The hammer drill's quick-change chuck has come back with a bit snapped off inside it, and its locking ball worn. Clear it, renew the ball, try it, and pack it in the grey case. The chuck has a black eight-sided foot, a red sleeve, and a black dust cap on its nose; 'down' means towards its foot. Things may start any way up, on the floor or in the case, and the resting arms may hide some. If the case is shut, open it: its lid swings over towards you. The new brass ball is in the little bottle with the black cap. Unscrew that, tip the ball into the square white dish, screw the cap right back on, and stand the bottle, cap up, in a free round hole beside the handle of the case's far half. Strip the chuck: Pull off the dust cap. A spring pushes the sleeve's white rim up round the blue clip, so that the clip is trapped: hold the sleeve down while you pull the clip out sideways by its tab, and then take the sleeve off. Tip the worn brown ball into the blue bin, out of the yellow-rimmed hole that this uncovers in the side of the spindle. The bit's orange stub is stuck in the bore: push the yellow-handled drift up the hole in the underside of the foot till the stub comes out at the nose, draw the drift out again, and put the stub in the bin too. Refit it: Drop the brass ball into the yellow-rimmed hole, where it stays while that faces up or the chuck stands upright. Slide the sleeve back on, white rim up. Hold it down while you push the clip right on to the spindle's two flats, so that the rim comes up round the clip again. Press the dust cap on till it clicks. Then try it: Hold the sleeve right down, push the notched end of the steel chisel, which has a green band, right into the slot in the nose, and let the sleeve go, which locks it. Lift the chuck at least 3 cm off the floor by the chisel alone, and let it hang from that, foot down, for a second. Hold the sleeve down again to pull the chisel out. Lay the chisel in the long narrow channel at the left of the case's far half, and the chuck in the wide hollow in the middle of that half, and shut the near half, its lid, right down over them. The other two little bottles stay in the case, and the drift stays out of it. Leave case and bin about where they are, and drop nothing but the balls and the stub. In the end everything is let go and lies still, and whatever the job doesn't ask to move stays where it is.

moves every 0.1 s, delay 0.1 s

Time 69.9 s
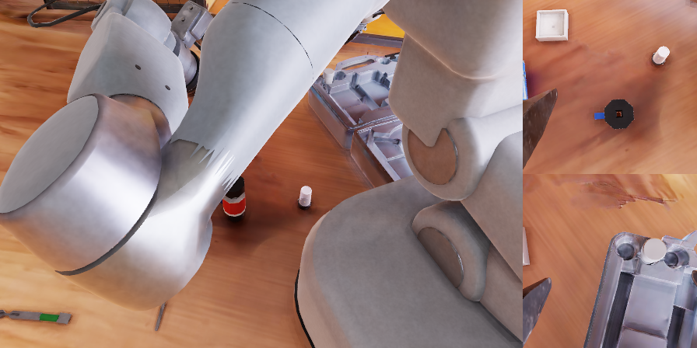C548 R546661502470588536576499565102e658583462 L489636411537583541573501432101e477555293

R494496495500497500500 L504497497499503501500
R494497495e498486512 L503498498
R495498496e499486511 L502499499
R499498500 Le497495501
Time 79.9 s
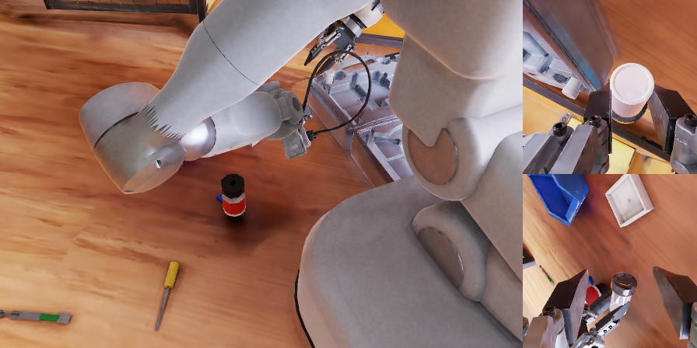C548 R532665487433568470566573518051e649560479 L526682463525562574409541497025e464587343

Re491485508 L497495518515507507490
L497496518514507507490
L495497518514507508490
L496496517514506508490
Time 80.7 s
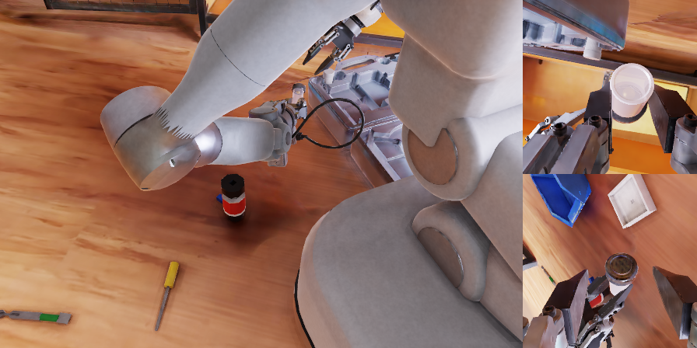C548 R532664488433568470566573518051e645554482 L525678475531537588405520525025e467592348

L498497507505502503490
Re494492504 L499497508506503503490
Re493491504 L497498508506503503490
L497498509506502503490
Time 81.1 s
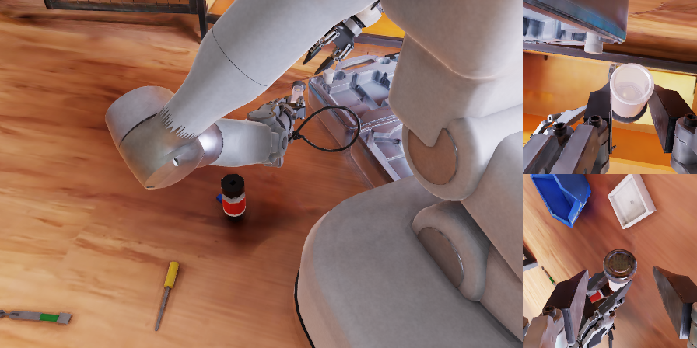C548 R532664488433568470566573518051e645553483 L525677477533532589406515529025e468593349

L498499506504501502490
L499500503
L498500501e503502497
L499498502e503502496
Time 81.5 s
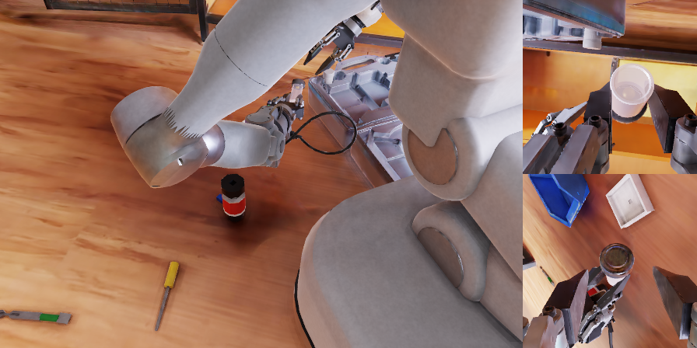C548 R532665488433568470566573518051e644552483 L525676479534529590406512531025e469594350

L498499501
hold
hold
L500498501
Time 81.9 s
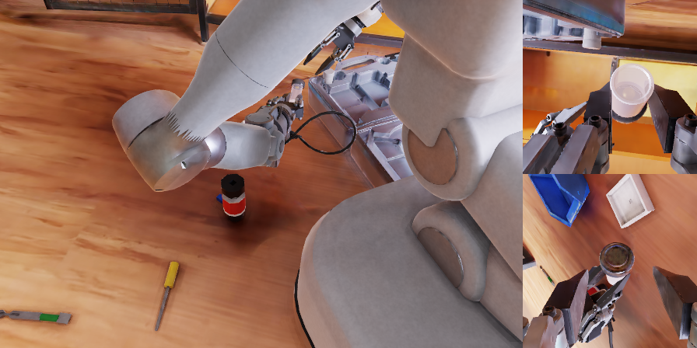C548 R532664487433568470566573518051e643553483 L525676479533529590406512531025e470595349

L500498502
L500499501
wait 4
R493507495
R487512491
R487514489500500500500
R494509496
R496508498
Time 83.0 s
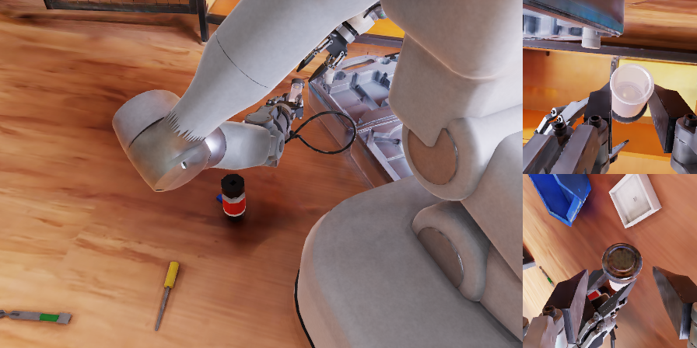C548 R527668484433568470566573518051e640555483 L524676479533529590406512531025e470595349

R495508499
R494508497
R495507499
R496506499501501499500e493500501
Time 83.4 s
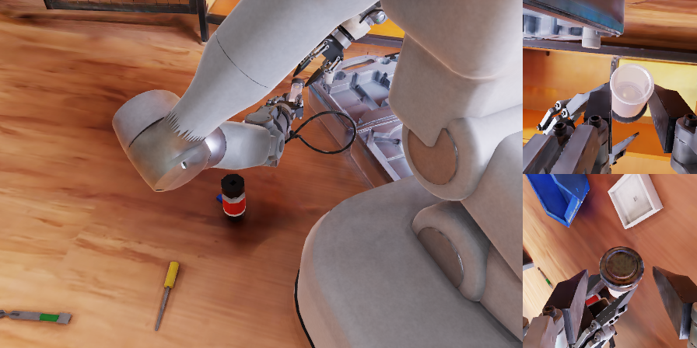C548 R525671483433568470566573519051e638557483 L525676479533528590406512531025e470595349

R496506499e493500501
R497506497
R497506499
R500505500
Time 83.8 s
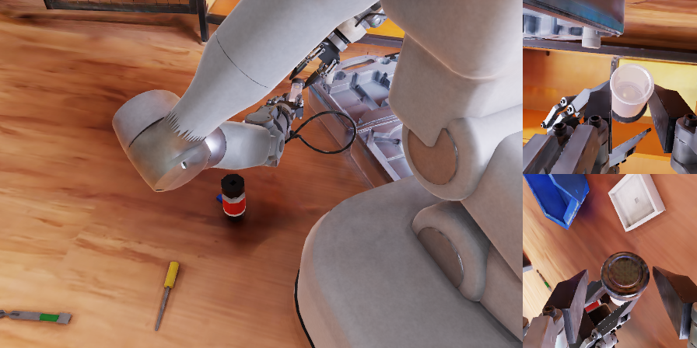C548 R523673482433568471566573519051e635557483 L525676479533528590406512531025e470595349

R501503500
R501501501
R502501501
R502502501
R502502500
R502501500
R502501500
R502502501
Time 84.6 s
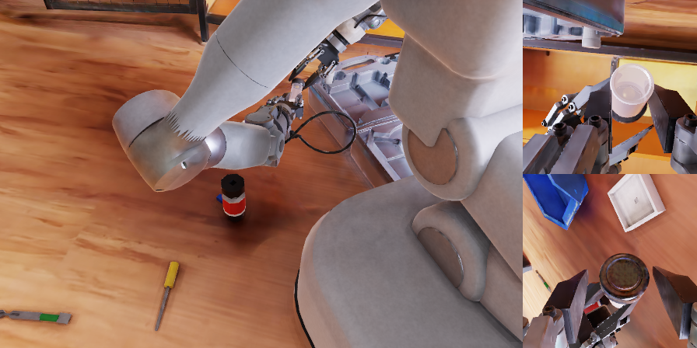C548 R523673482433568471566573519051e635558483 L525676479533528590406512531025e470595349

R502502502
R502502501
R502502501
R502501501
R502501500500500500460
R502502500500500500460
R502502500500500500461
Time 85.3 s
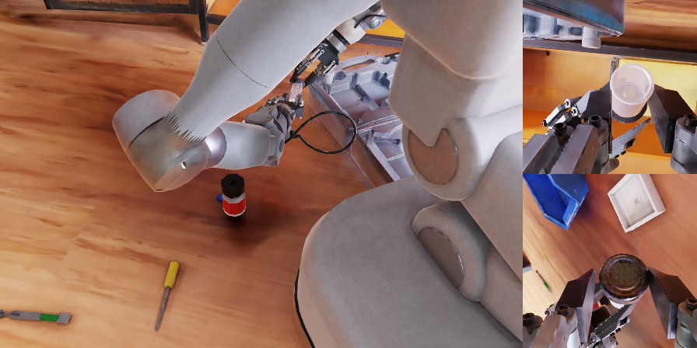C548 R523673482433569471566573519037e635558483 L525676479533528590406512531025e470595349

R501501500500500500469
R501500500500500500469
R501500500500500500469
R500500499501497507490 L501500500498504493490
R500500499503493514490 L501500500496507486490
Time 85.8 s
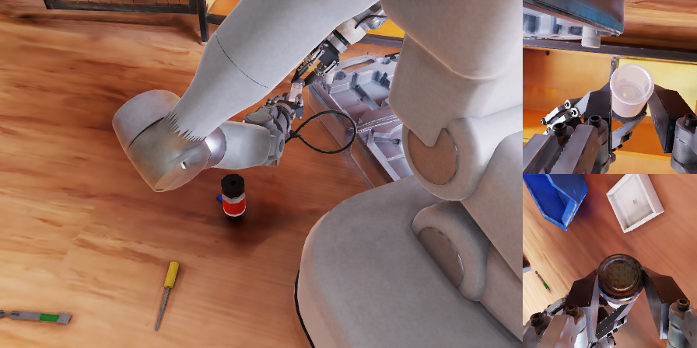C548 R523673482432568471565574520033e635558483 L525676479535528589406514532025e470594350

R499500500503493516490 L499500500496509485490
R499500500504493516490 L499500500496508485490
R499501500504492516490 L498501500496508485490
R500502500504492515490e485518493 L499502500496508485490
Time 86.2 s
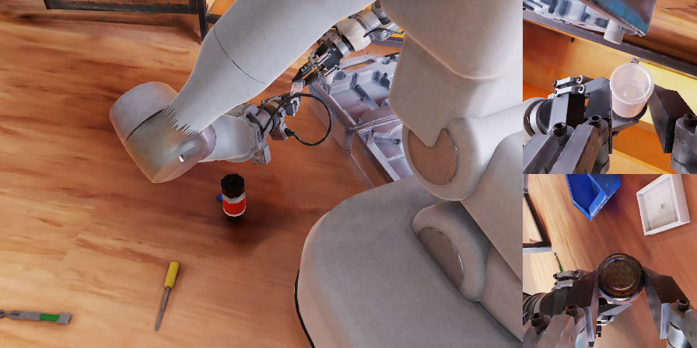C548 R523672482422552465543585531033e634565480 L526675479551523583417537541024e469594353

R499502502505493515490 L498502501495508485490
R500502501505493516490 L499502501495508485490
R499502501504493516490 L499503501496508485490
R499503501504493515490 L498504501495507485490
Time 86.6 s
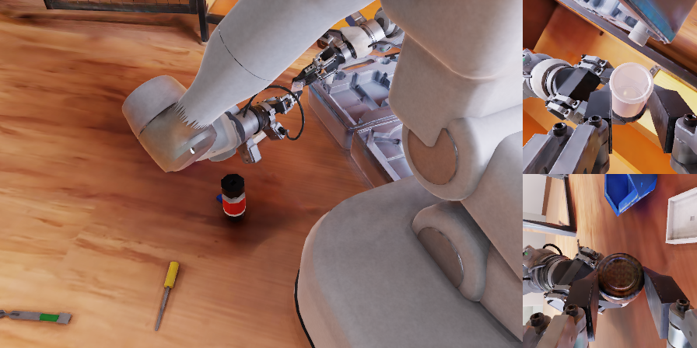C548 R523671481416535459517590541033e628573477 L526675478566514574434558548024e471597360

R499503502503496508490 L498504502497504492490
R499504502 L498504502
hold
hold
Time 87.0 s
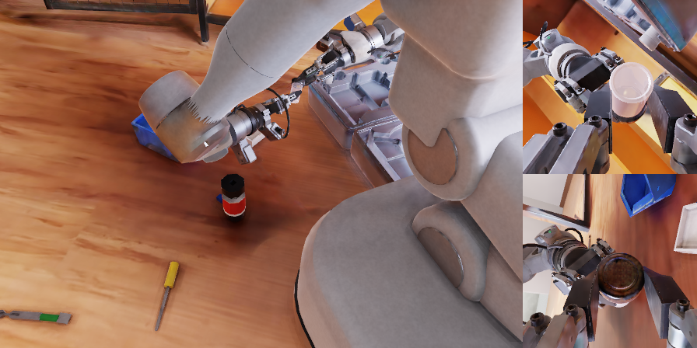C548 R523672482415528455506589544033e621580472 L526675479571510570443566549024e475599366

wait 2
L499503495
L498505490
L496509484
L495510480
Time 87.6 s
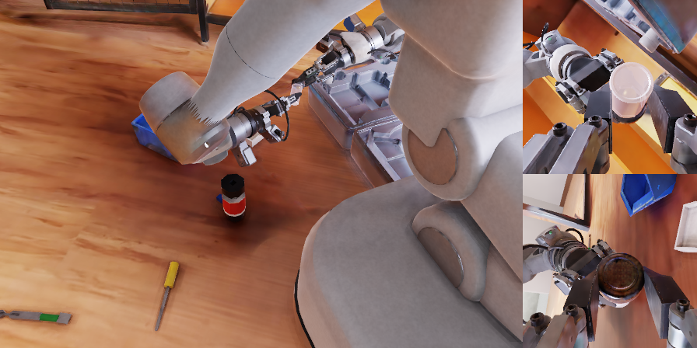C548 R523672481415528455506589544033e621580472 L525677476571509570443566549024e475599365

L488516497498496504490
L478521514498493508490
L480517519499494507490
L477517514499495509490
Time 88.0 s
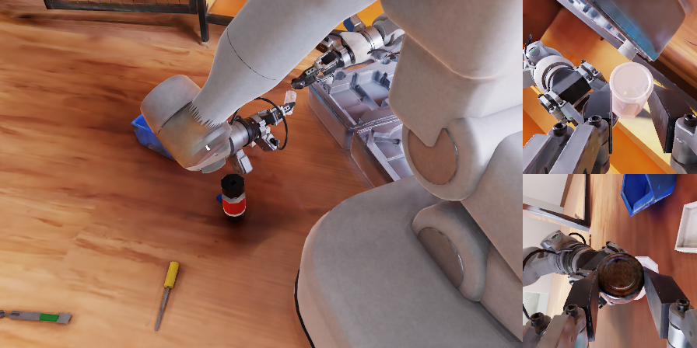C548 R523672481415527455506590544033e621580472 L521683477567515573436563545024e475600365

L470520507500496512490
L470518503500498511490
L468518497499499512490
L467518494500500513490
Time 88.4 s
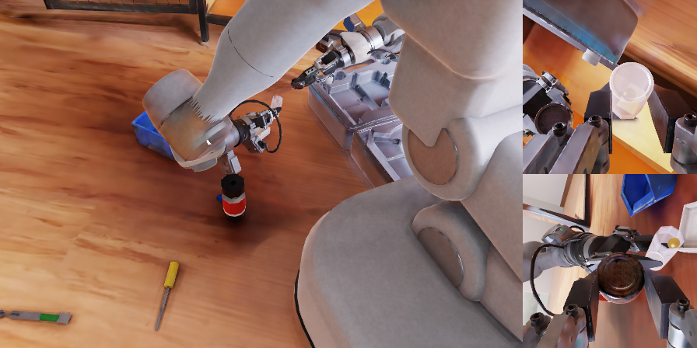C548 R523672481415527455506590544033e621580472 L512690479561525575426552542024e475599368

L469516492500501511490
L468515489500502511490
L468513487501502512490
L469512487501502511490
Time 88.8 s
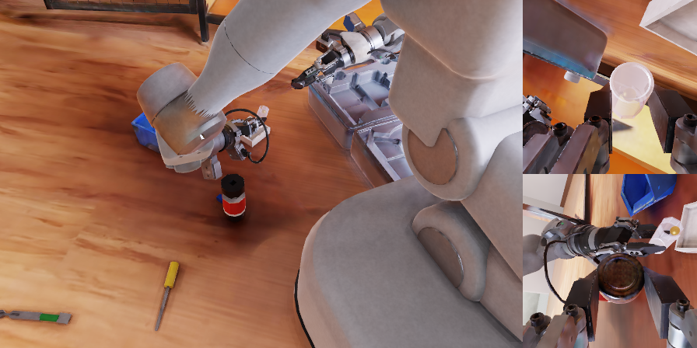C548 R522672481415527455506590544033e621580472 L499697475558535574419537546024e473598369

L481508492500501506490
L486509494497500505490
L488511494495501506490
L489508495495501506490
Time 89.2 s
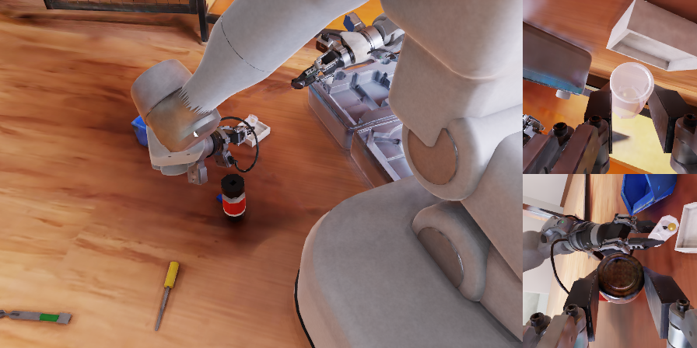C548 R522672481415527455506590544033e621580472 L494702472556542572417532546024e472596368

L491505497497501505490
L494504497498501504490
L494504497498500503490
L496502498491500505490
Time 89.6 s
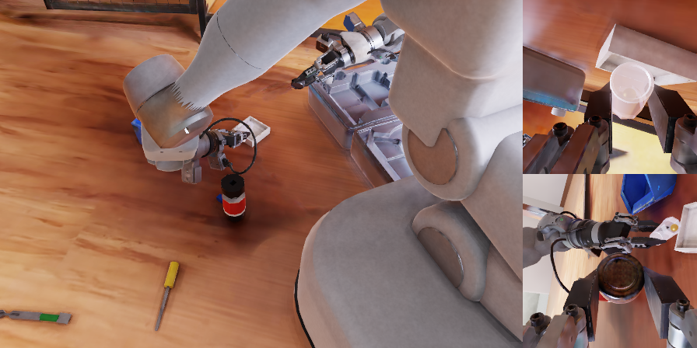C548 R523672481415527455506590544033e621580472 L491705471554549569416528546024e469594368

L497501499484500507490
L501491504484501507490
L505489504484501507490
L504490503484501507490
